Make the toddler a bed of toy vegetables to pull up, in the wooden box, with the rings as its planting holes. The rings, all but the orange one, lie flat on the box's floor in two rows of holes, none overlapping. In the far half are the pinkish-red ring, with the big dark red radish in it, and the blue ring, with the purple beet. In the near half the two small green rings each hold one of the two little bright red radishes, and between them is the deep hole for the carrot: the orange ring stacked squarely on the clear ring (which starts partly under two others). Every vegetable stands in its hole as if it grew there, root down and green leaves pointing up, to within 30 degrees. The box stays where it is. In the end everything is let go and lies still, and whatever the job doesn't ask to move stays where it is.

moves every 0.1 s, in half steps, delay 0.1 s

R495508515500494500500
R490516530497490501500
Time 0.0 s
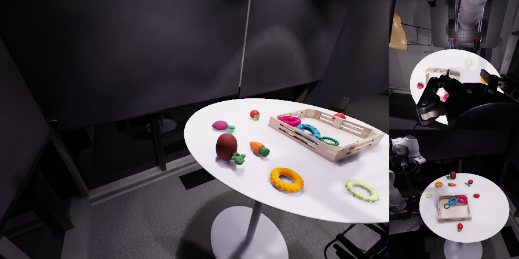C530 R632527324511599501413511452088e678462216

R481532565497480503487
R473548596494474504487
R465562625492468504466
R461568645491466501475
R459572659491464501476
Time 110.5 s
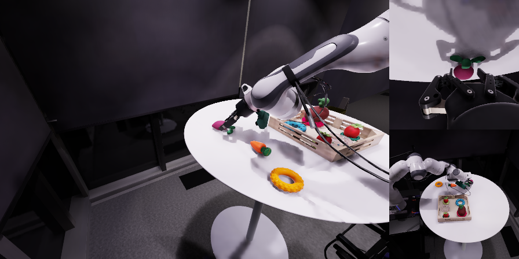C530 R531592420442576530453499412074e634490328

R495504509
R498498506
R501496503499502502460
R503496499499502502460
R503496497498502499460
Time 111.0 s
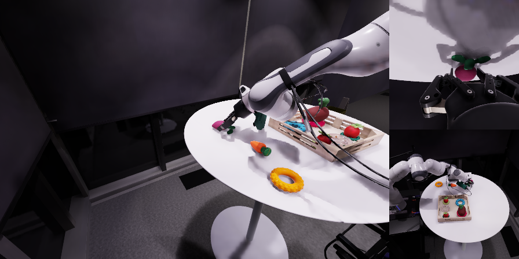C530 R530593422442576530453500412066e633493329

R503498497498502499460
R501498496500500500460
R501498496500500500460
R503498497500500500460
R503498497
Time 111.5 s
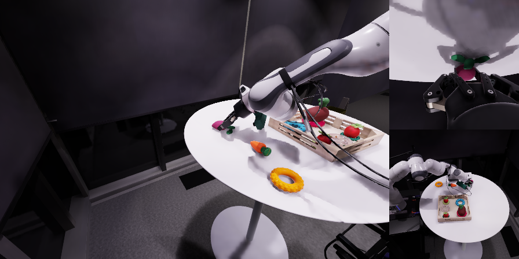C530 R530593422442576531453499412052e633492329

R503498497
R503498497
R503498497
R503478497
R503458497
R510432495498498493490
R516416490496494486490
R545402485495488471490
R571394483495484458490
R597398481492482447490
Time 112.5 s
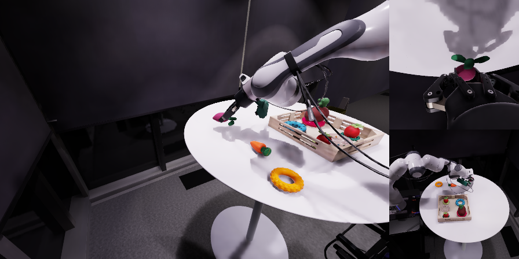C530 R532581423446580528456502410052e633484324

R614406478492480441490
R625426478491478436490
R626442480492474434490
R627462485491472432490
R624476486491470432490
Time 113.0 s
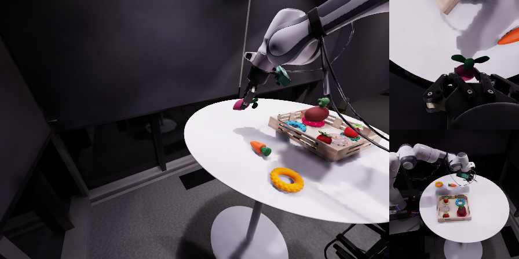C530 R555565420479596518472512405052e634471313

R624488488489468429490
R623494490489466429490
R623498490487464429490
R623502492487462429490
R623508492486462428490
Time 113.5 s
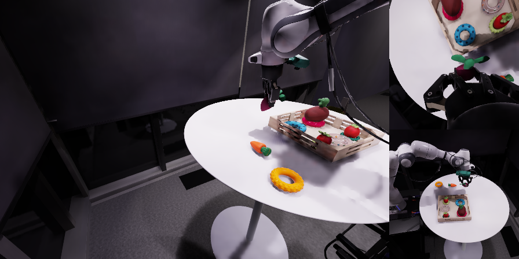C530 R584563417524596512494514401052e632469310

R620514493486462428490
R616530492484464427490
R611542488483464429490
R588560487484468440490
R567570488484472451490
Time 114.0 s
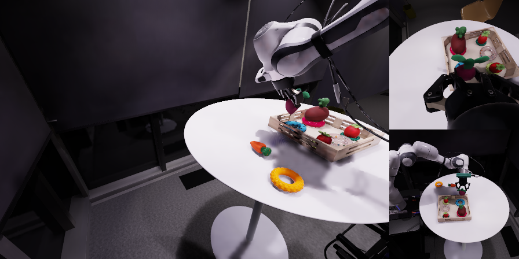C530 R610565416563576515518505402052e628471311

R533574490488480467490
R509574490490486480490
R492564493491490489490
R484554497493492496490
R483544501496494499490
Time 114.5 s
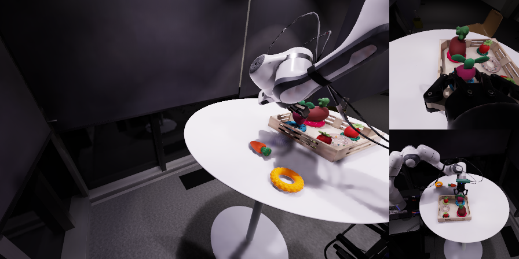C530 R619578414576563517526495404052e624476313

R482538503
R480528504
R480522504
R480520504
R478518503
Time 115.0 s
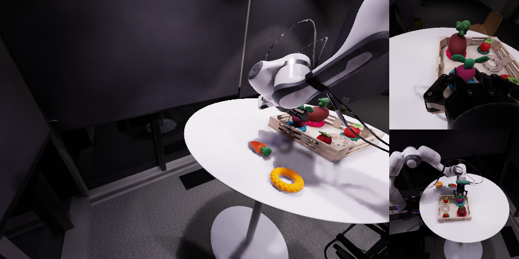C530 R619580414576562517526495404052e624477314

R478518503
R482516503
R487512502
R492506504
R497500503
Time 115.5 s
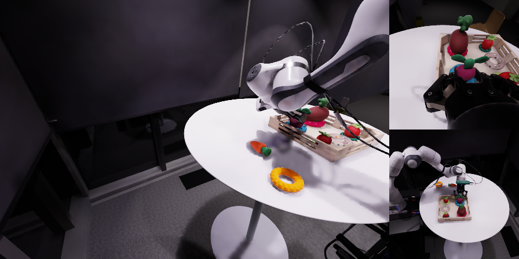C530 R617583414575563519528495404052e623478314

R499498504
hold
hold
hold
hold
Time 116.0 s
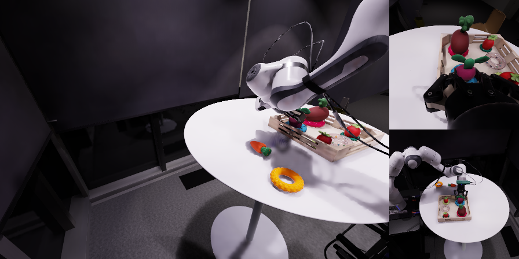C530 R617582415575563519528495404052e622478315

hold
hold
hold
hold
hold
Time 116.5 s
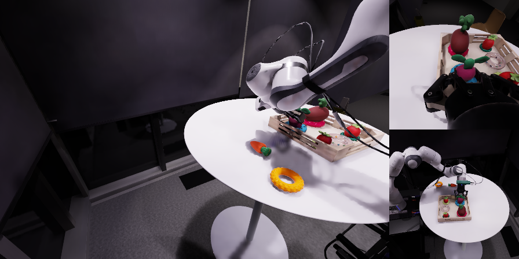C530 R616583415575563519529495404052e622479315

hold
R504504499
R509510499
R507514498
R507516498
R503512499
R502508501
R502506501501500503536
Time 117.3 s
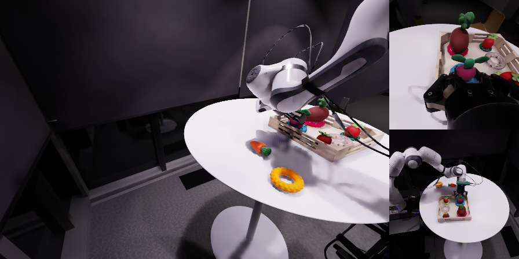C530 R617584414576563518528494404052e622479315

R502504501501500503536
R500504500501500503536
R500504500501500503527
R500504500502500501518
R501502498502500501509
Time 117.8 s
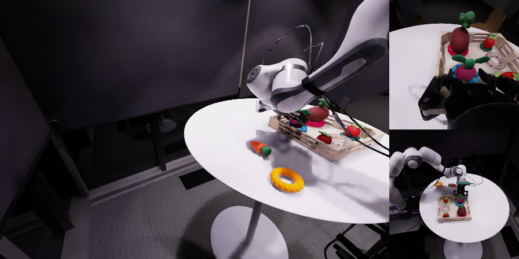C530 R617584415575563518528494404083e622479315

hold
hold
hold
hold
hold
hold
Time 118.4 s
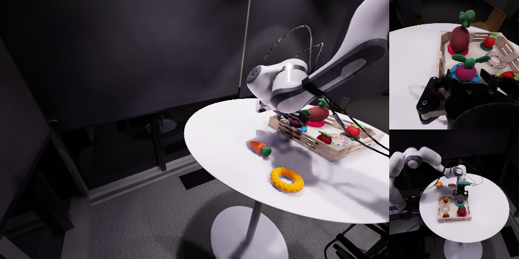C530 R617585415575564518528494404088e622479315

hold
R485482495
R467468491
R442446485499502502489
R423428477499504502489
R419434453501514511466
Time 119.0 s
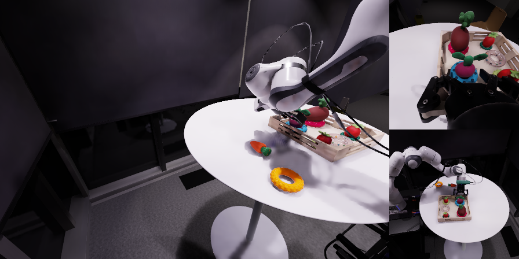C530 R613582414574564519529496404080e622478314

R421448432502522520474
R427470401503534530476
R433484377504542539486
R438494356505546544500
R438496343507548549500
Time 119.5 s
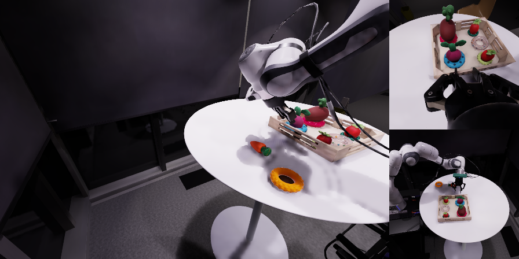C530 R597576401564576510512502401050e623472308

R439498339509548551500
R441496338509548551500
R446496337509548551500
R445496339509548551500
R450496345509546549500
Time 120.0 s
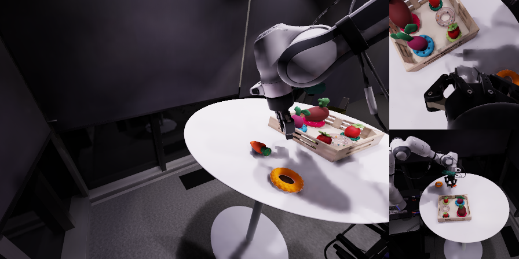C530 R582578374537593499480507402050e630460296

R452496350509544549500
R462494370509540543500
R469492387507536538500
R481494416505528529500
R486496439505522523500
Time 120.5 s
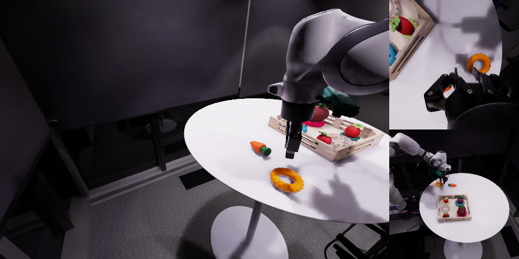C530 R572579350509600498454503411050e639451281

R491504463503514516500
R494512479501508511500
R494508487500504506500
R492502493
R491496495
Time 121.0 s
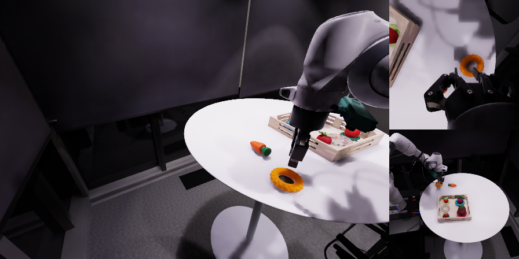C530 R572581344501600500447501415050e642449276

R490494497
R490494497
R490494497
R490494497
R492494498
R494494498
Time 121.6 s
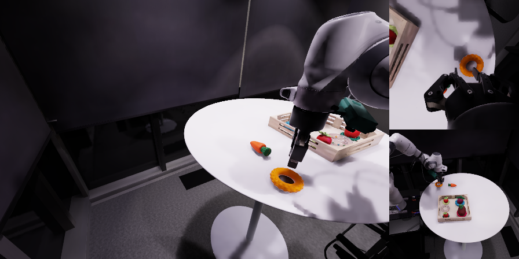C530 R571581344501600500446500416050e642449276

R496496501
hold
hold
hold
hold
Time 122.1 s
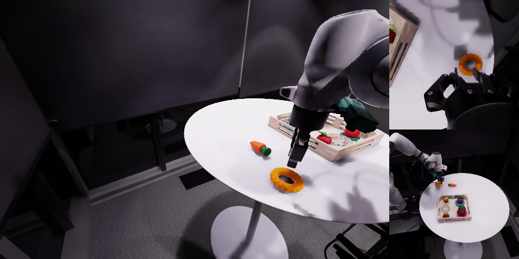C530 R570581343500600500446500416050e642449276

R501520503
R501540503
R501556503
R503566505
R503562503
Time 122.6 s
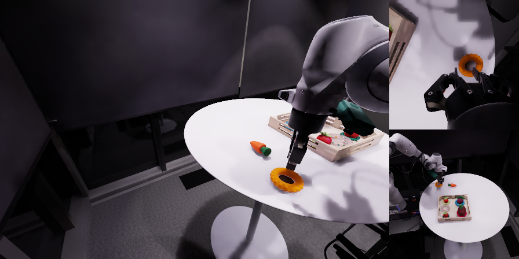C530 R570584343500600499446499416050e641450277

R506554506
R506542506
R508534507
R508524507503500497492
R510518508505500497492
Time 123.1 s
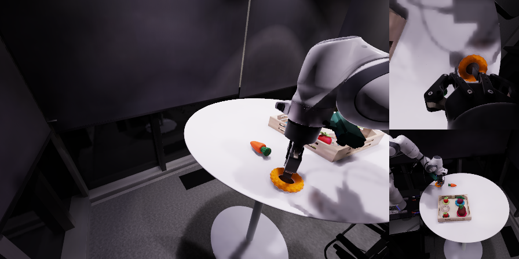C530 R570591343499600498446498416047e638452282

R510514508505500497495
R508512507
R508512507
R508512507
R507512504
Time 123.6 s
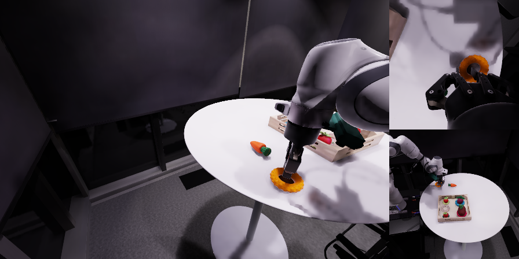C530 R570592343500600499447499415042e637452282

R506510502
R503504499
hold
R498498499500500500460
R500498500500500500460
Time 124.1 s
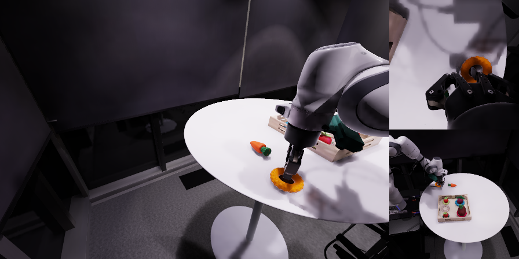C530 R571593344501600500446500416040e637452283

R500498500500500500462
R500498500500500500471
R500498500500500500472
R500498500500500500472
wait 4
R502480501
R500462500
R508438502500504500490
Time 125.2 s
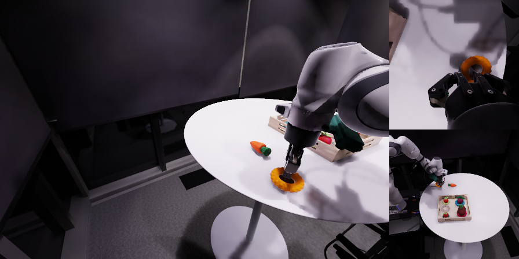C530 R570593344500600500446500416028e638452282

R516418503498510499490
R540392513496518499490
R560372524496526501490
R588368539496534501490
R610370549497542503490
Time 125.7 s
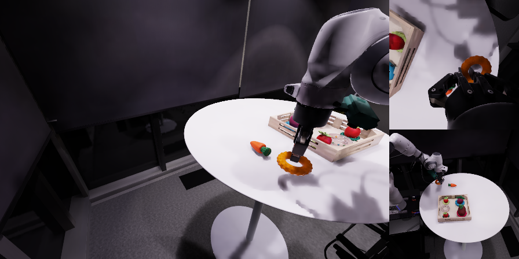C530 R576577348501600501439502420028e644448274

R631394557495548503490
R640416560495552503490
R646448562495556503490
R647468565495556503490
R650490568496556501490
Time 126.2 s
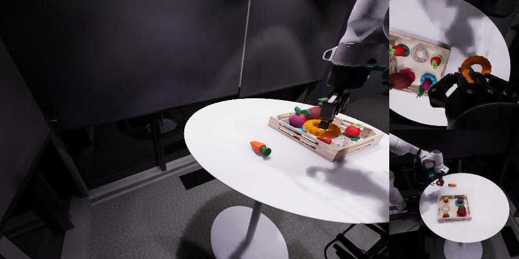C530 R604560362500600502416501446028e656446264

R652502570496556501490
R651516572496556499490
R650528576496556499490
R638552581496552499490
R628574584498550499490
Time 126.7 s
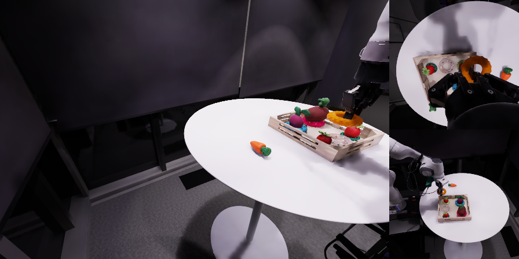C530 R631561373499600501403499477028e658446267

R604590574499542497490
R582596565497536497490
R548588547496524499490
R524578535498516499490
R506560527500510500490
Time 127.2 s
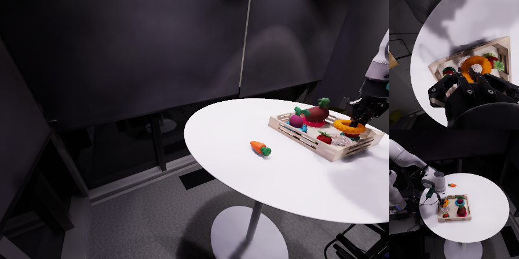C530 R650576382500600500400500501028e657448280

R500548521499506502490
R499534516
R498526514
R498518514
R496512513
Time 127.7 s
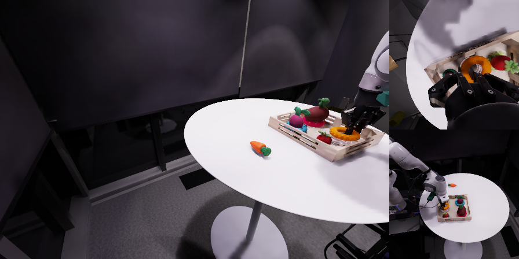C530 R650583383502600500400502503028e656450286

R496508511
R496506511
R496506511
R496506511
R498506512
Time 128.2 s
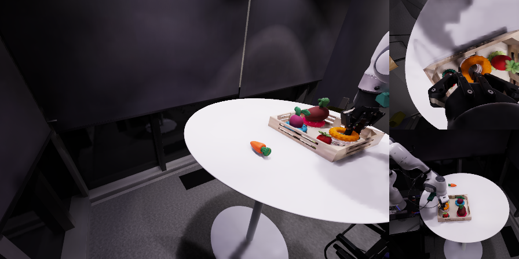C530 R650584384501600500400501504028e656451287

R497504510
R498504506
hold
hold
hold
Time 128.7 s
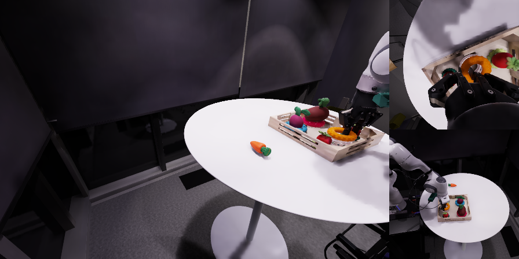C530 R650585385500600500400500505028e655451288

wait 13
R499502497
R499506497
R499506497
R499506497
R499506497500500500514
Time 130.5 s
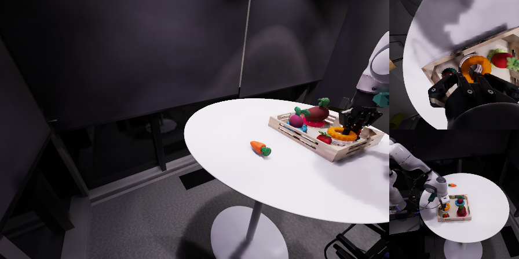C530 R650585385500600500400500504028e656451288

R499506497500500500513
R499506497500500500513
R499506497500500500506
R498506499
R500504500
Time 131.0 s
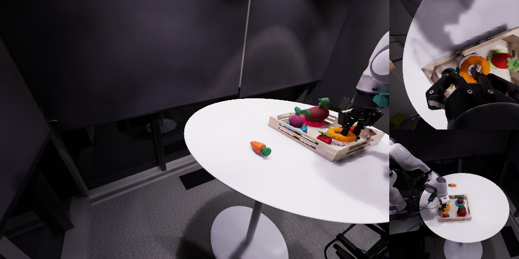C530 R650585385500600500400500504041e656451288

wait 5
R499482502
R499462502
R492442499502498501500
R482428496504496499500
R448416485506492500518
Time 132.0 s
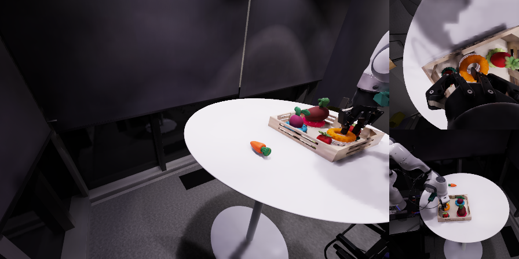C530 R650583386499600501400499504041e656451287

R420410476508488501518
R380418461513482500515
R357428449516482501506
R342448442521480500500
R340462444523480499500
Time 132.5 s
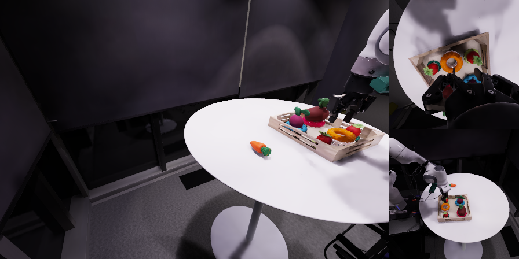C530 R630570384496599509400496493060e655448277

R343478447525482500500
R344488449525482500500
R347498454525482502500
R345504458525482502500
R350518462523482501500
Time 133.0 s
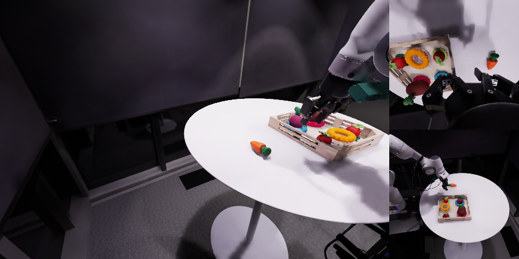C530 R597566375491597524402496478060e652447271

R353532467523482501500
R371546475518484502500
R390556483516488503500
R414552493512492502500
R430544502510494501500
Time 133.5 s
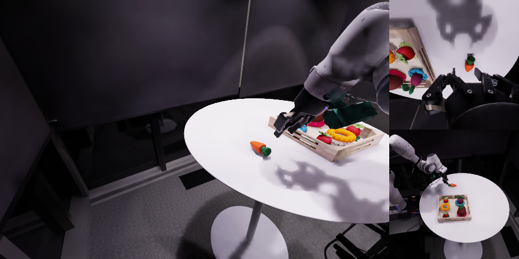C530 R572573367486593535406499466060e646448276

R448534512508496501500
R463524517506498500500
R477520524
R485518527
R490512524
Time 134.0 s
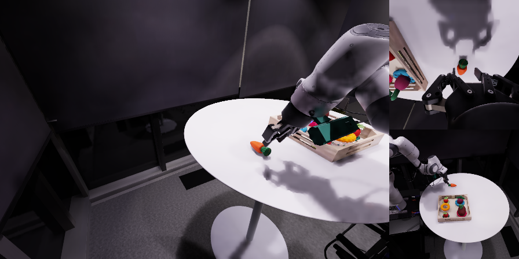C530 R564579366484592537407499462060e641451283

R493506521
R494500517
R495496515
R496496513
R496496513
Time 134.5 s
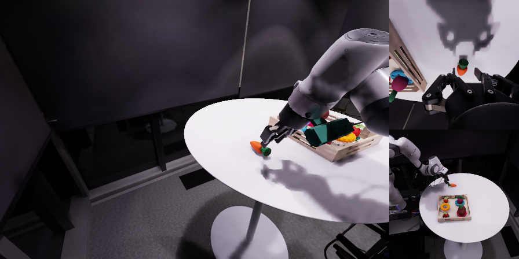C530 R564581367484591537407499462060e640452285

R498498512
R499500508
R501502504
hold
hold
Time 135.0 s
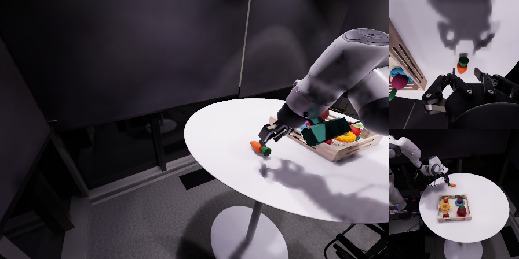C530 R563581369484591538407499463060e640452286

hold
hold
hold
hold
hold
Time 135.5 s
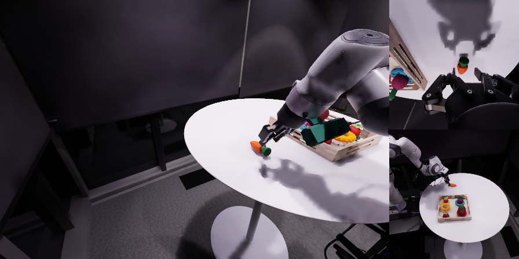C530 R563581369485591538407500463060e639453286

R499508504
R496520507502504501500
R492534512
R489546515
R488546517
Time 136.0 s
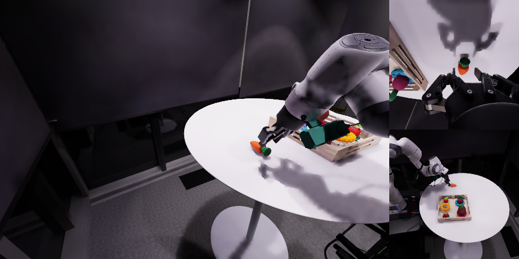C530 R563584370486591540406501465060e638454288

R486544518
R484536516
R483528513
R484522510498498506500
R485518506498498506500
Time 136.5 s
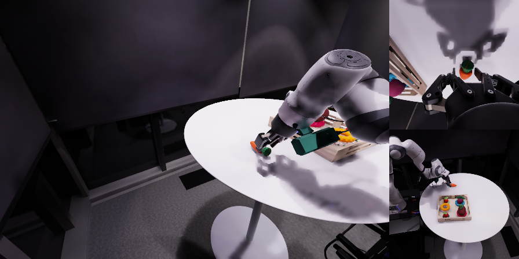C530 R563590373488591540406502466060e634457293

R489512503498498506493
R489508501498498506493
R490504499498498506495
R490504499
R492504498
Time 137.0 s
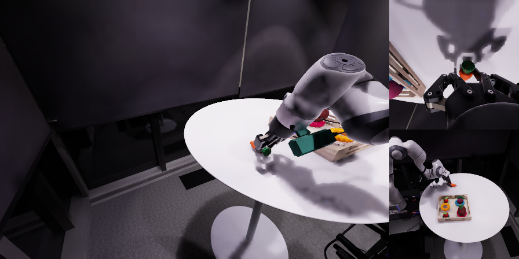C530 R562591373488591540406502466053e633458294

R492504498
R494504498
R496502499
hold
hold
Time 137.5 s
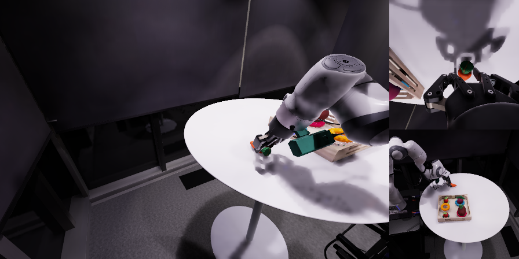C530 R561592373485591539406500465053e633458295

R500500500500500500460
R502500501500500500460
R502500501500500500460
R500500500500500500461
R500500500500500500464
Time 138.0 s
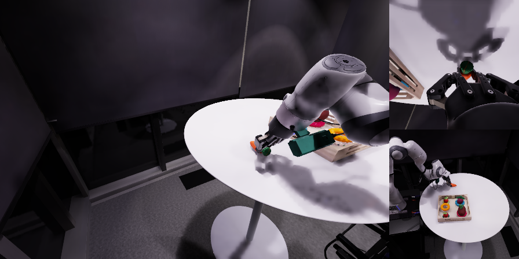C530 R561591373485591539406499465036e633458295

R501500498500500500464
R500500500500500500464
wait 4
R501484498
R501468498
R503444499499498497490
R505424497496496494490
R524412497494492487490
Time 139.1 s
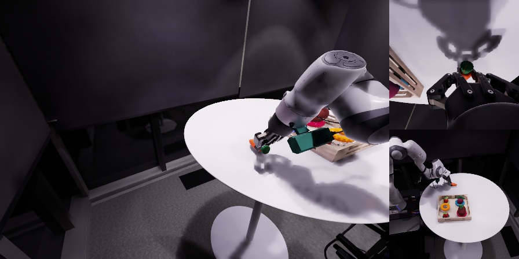C530 R560588374484591539406498465036e634457293

R542408493489488482490
R562406491485484476490
R574404486481480473490
R588404487477476467490
R598404490474470462490
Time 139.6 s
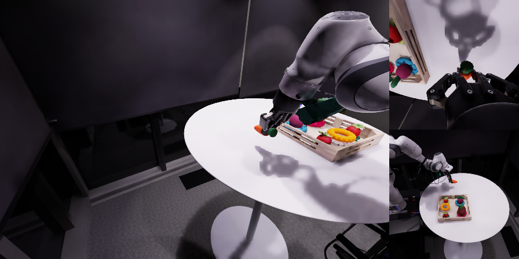C530 R566573376491595531409505458036e641452285

R607414495469466458490
R614426497464462457490
R620444499460460453490
R621460502457458452490
R627474505455458452490
